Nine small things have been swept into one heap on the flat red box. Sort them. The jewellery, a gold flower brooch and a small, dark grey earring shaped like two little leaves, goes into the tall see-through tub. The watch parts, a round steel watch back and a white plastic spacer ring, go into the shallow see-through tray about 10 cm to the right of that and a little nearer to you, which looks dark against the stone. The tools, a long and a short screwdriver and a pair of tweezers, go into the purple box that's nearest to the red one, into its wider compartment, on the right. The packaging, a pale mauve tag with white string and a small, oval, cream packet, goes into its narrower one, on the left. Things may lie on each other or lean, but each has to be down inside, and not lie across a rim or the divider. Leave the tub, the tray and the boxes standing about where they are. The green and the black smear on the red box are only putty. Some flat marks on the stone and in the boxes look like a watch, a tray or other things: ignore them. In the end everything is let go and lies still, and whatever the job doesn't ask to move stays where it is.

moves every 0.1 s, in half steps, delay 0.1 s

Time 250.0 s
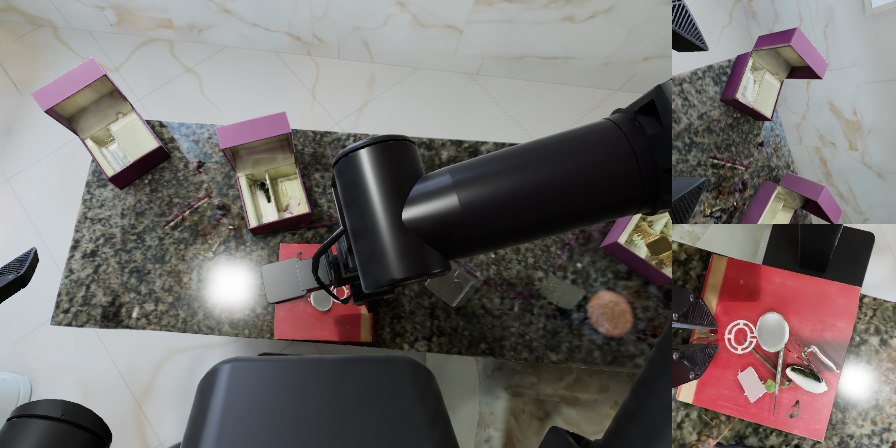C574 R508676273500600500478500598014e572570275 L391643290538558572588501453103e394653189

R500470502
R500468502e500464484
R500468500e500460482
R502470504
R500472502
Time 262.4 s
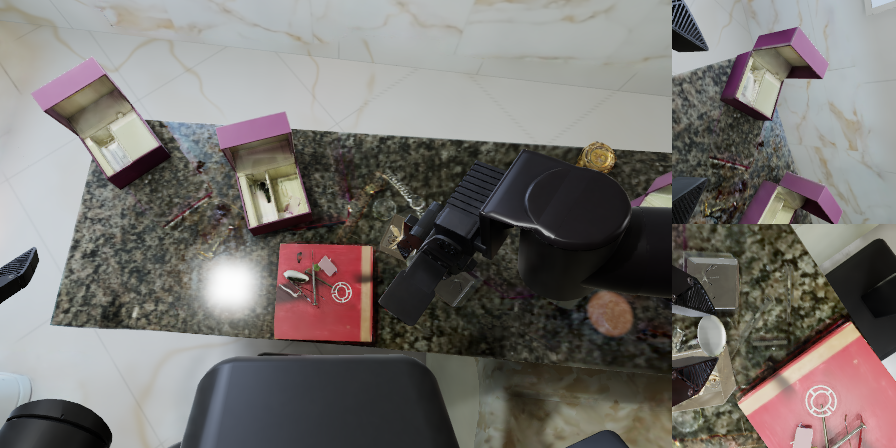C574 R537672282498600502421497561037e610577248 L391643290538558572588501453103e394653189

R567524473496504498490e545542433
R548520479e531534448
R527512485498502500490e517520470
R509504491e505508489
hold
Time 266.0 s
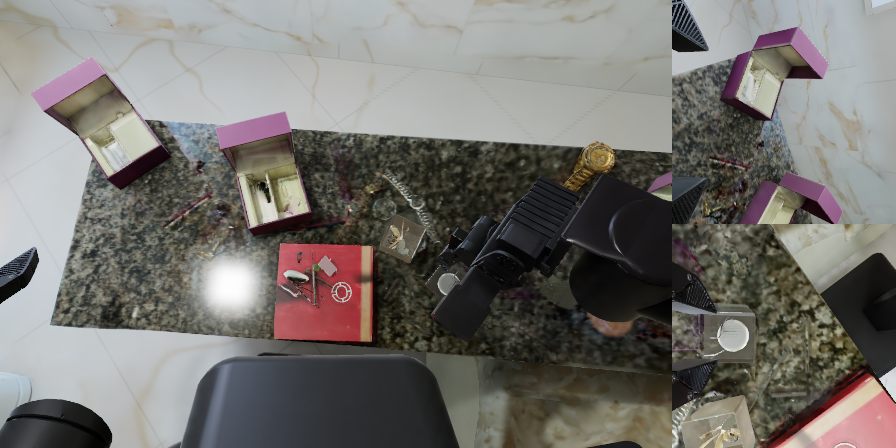C574 R548671278499600500423500564042e617582236 L391643290538558572588501453103e394653189

R451490515500498504500e471466551
R427488516499498506500e455456569
R413486517e436448583
R401490511500500502500e417444591
R393498499e403446589
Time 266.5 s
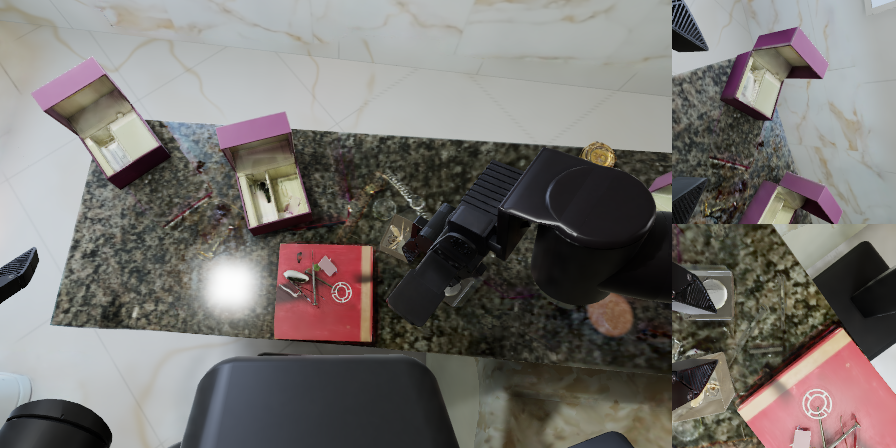C574 R528668281495600498424497565042e605573251 L391643290538558572588501453103e394653189

R399504493e392452582
R406508482502496496500e387460572
R419512474503496494500e390470558
R435514471503496494500e402478545
R453512473501496494500e423488530
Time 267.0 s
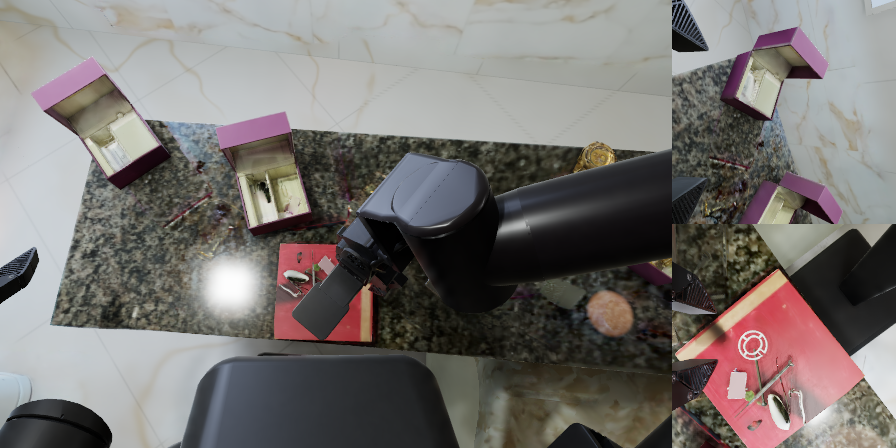C574 R506671276498600500423499564042e581563267 L391643290538558572588501453103e394653189

R472508485e454494517
R487504495e481498506
hold
hold
hold
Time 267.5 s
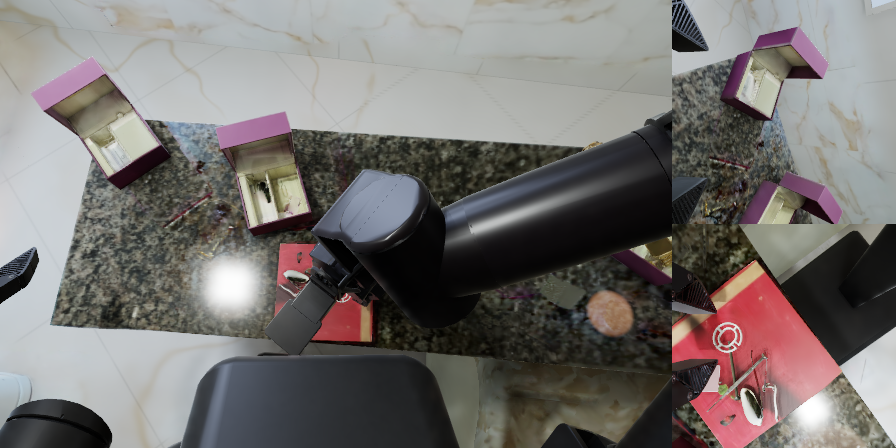C574 R503672274500600500423500563042e572563272 L391643290538558572588501453103e394653189

hold
R500500500500540500500
R500500500500580500500
R494498499500588500500
R488498497500588502500
R485510496500554502500
R489520495500524500500e476496505
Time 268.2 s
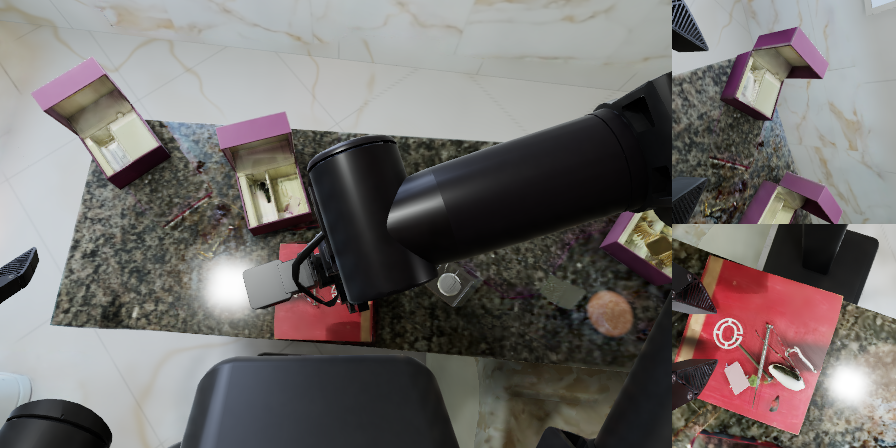C574 R502673273499600501480499598042e568570276 L391643290538558572588501453103e394653189

R498516498e486484498
R502516500
R497524494
R499520492
R502518496
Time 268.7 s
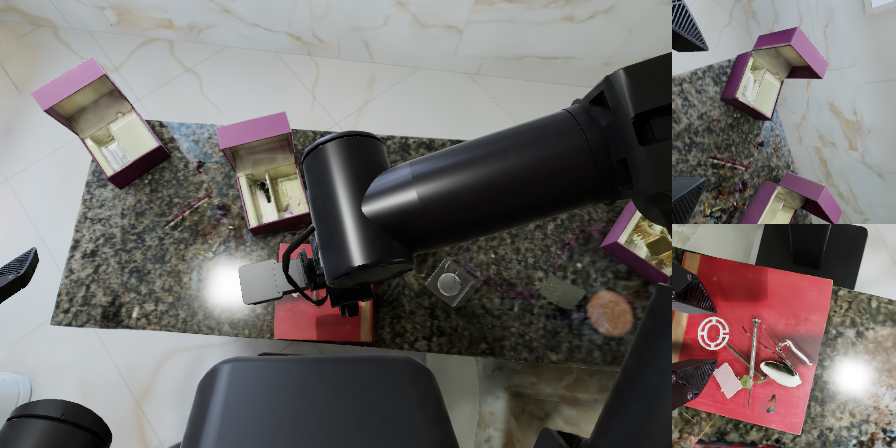C574 R501678272500600501481499598042e564571277 L391643290538558572588501453103e394653189

R500520500
R500520498
R500516498
R500510500
R500508500
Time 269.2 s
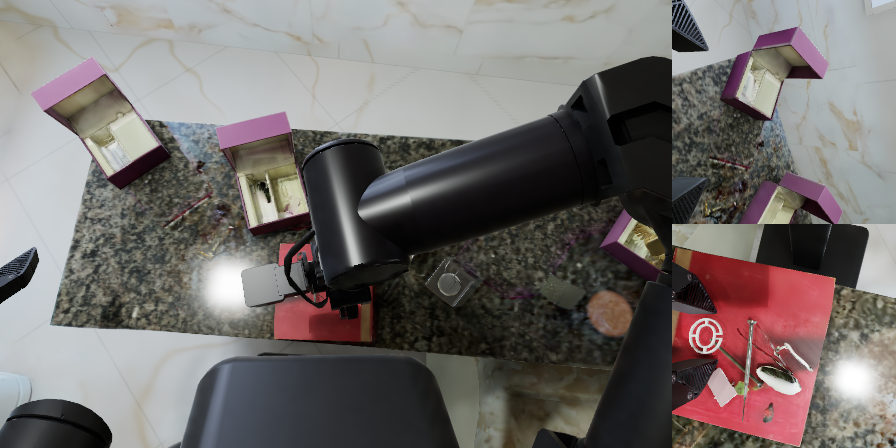C574 R501681272500600500481500598042e564573278 L391643290538558572588501453103e394653189

R500504500500500500460
R500502500500500500460
R502504498498500500468
R502504498498500500468
R502504498500500500468
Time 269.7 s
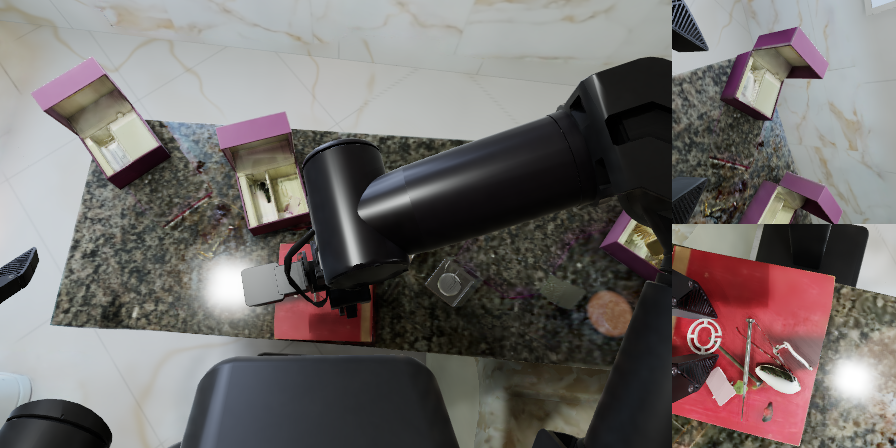C574 R501681273500600500481500598032e564573278 L391643290538558572588501453103e394653189

R502498498
R502492498
R502480498
R500470502
R498480502
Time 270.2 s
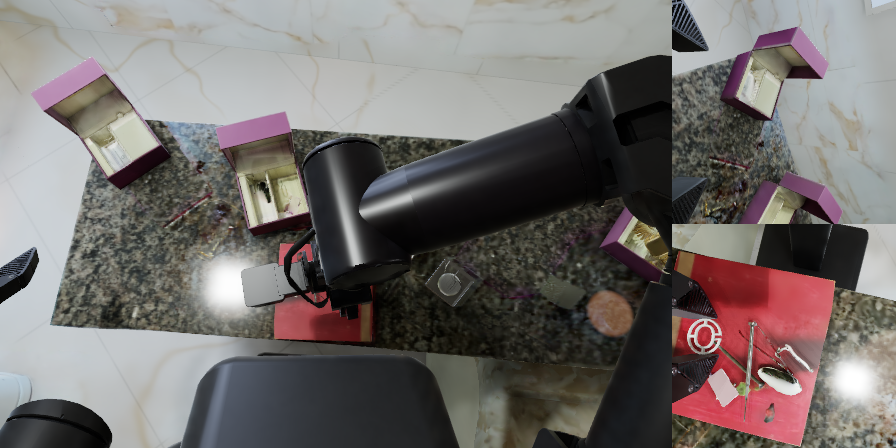C574 R501678272500600500481500598032e564572278 L391643290538558572588501453103e394653189

R500480502
R500474500
R498468502
R500468502
R500468502e502464484
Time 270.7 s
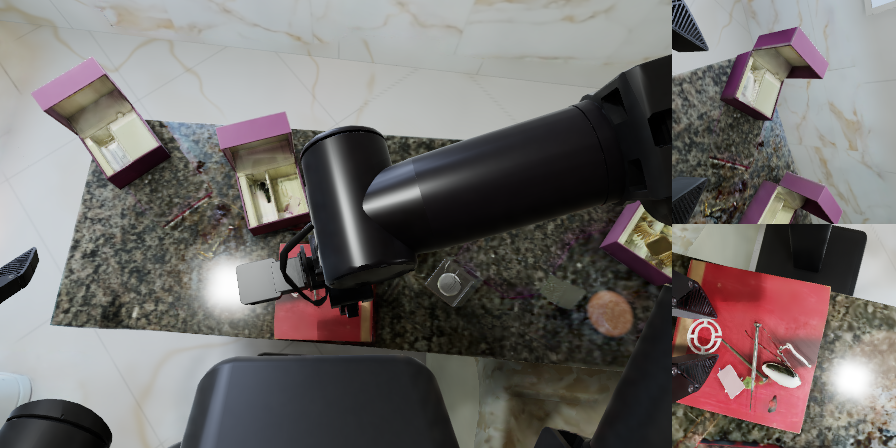C574 R501672272500600500481500598032e565568276 L391643290538558572588501453103e394653189

R500478502e499470486
R502490504502454500490
R502498500500406498490
R501498490498382498490
R511498487500364496490e549462465
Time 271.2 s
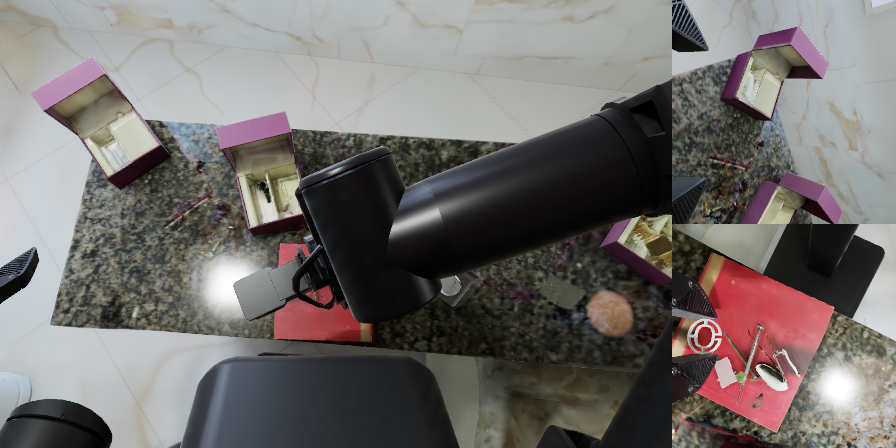C574 R498670274496600500447498585032e569564273 L391643290538558572588501453103e394653189

R525498487501398492490e535468470
R539502488501438488490e522480480
R528504495499484492490
R506500501
hold
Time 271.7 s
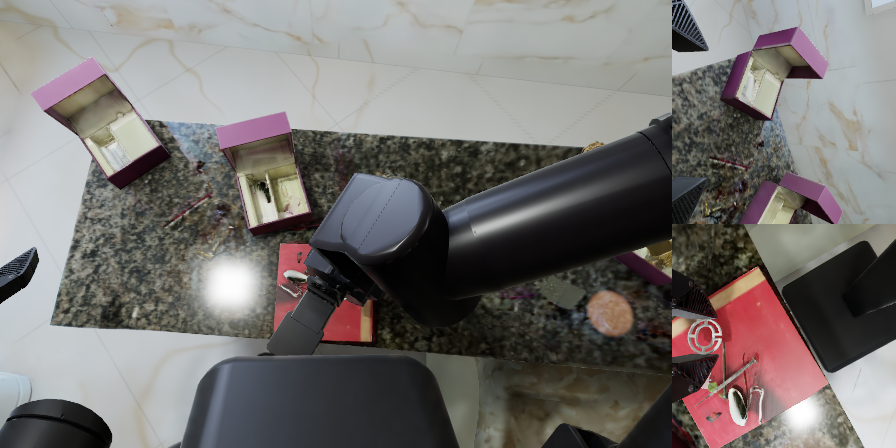C574 R501670272500600500416500554032e574561270 L391643290538558572588501453103e394653189

hold
R507498505e510500497
R520496514500502502490e531506491
R541494526500504504490e562514479
R563496529500506504490e585524467
R582500529500508504490e600534455
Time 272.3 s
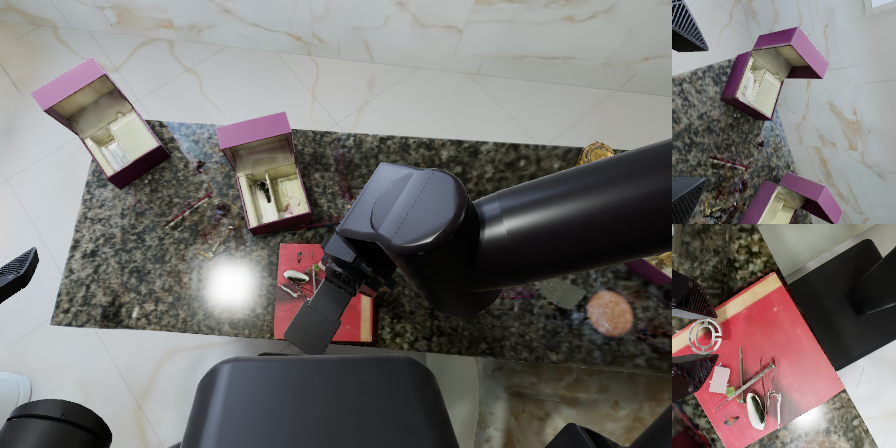C574 R509669277498600501416498555032e585564265 L391643290538558572588501453103e394653189

R595504522498510502490e608544442
R604510511498510500490e607552430
R605518501498508500490e600558419
R601522487496508500490e589560414
R590524480496510498490e573558416
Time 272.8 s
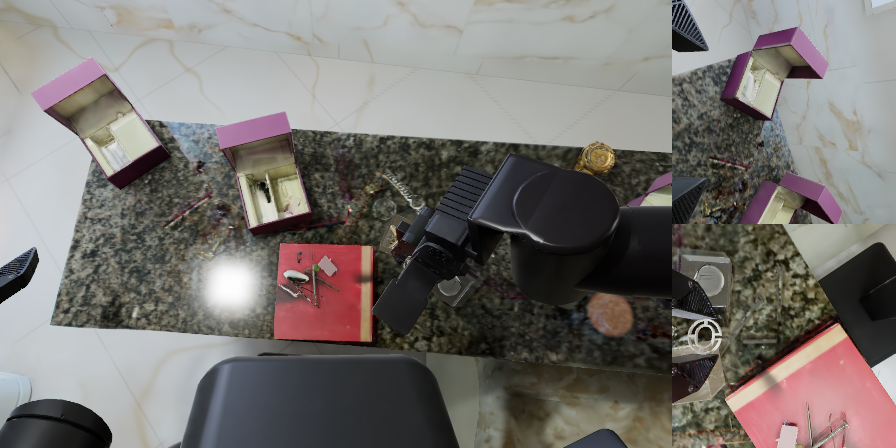C574 R535671281499600501420498560032e608575249 L391643290538558572588501453103e394653189

R574524478498508498490e554552424
R554520478498506500490e538540440
R532512482e522524461
R513504493e508510485
hold
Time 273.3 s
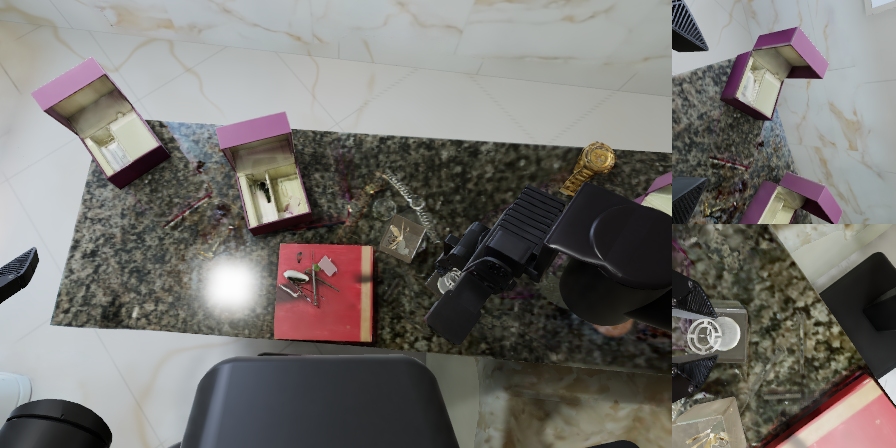C574 R547675277499600500423499563032e618584236 L391643290538558572588501453103e394653189

hold
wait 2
R500508500
R500516500
R500522498
R500522500
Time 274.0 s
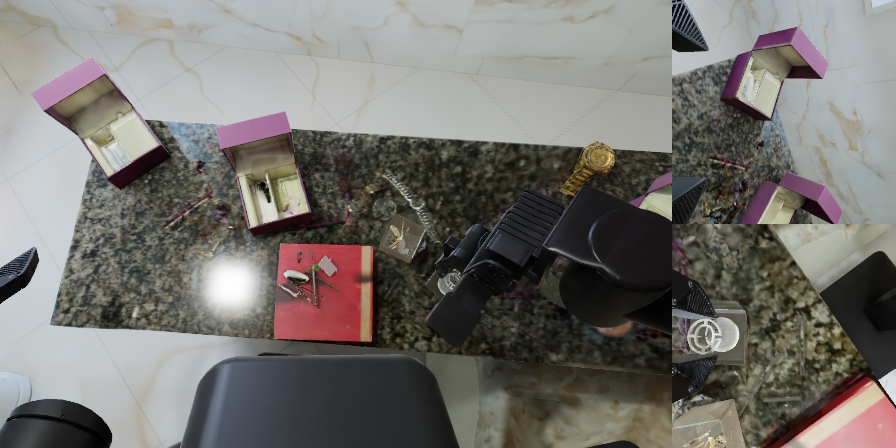C574 R547677277499600501422499563032e618585236 L391643290538558572588501453103e394653189

R500524500
R502528500
R502524498
R500516498
R500508500500500498514
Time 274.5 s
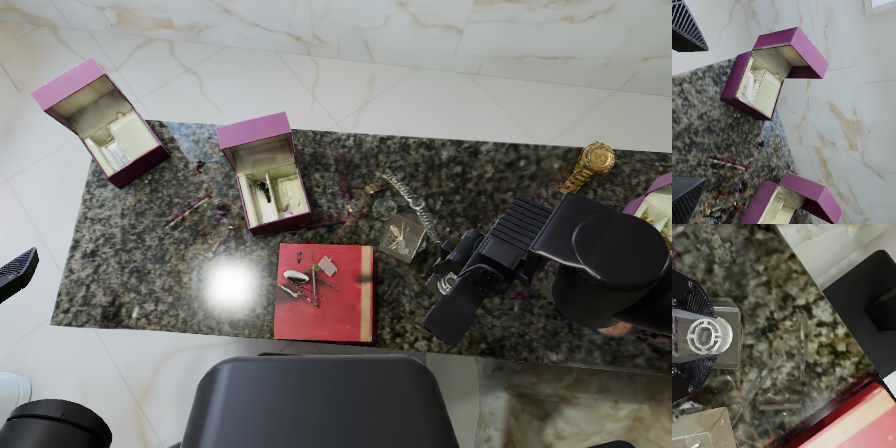C574 R547683277499600500422499563032e618586238 L391643290538558572588501453103e394653189

R500504500500500498505
hold
hold
hold
hold
